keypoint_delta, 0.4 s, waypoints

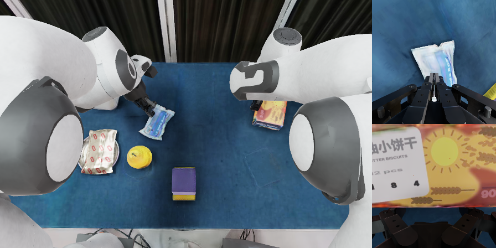R 251 844 434, 1 100 0, -27 0 -96, 85. L -124 814 363, 30 93 -22, 76 -37 -53, 1. Camera 865, 0 93 36, 100 0 0

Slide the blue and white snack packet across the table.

R500500500501500504499500496 L501518501498502503505499499
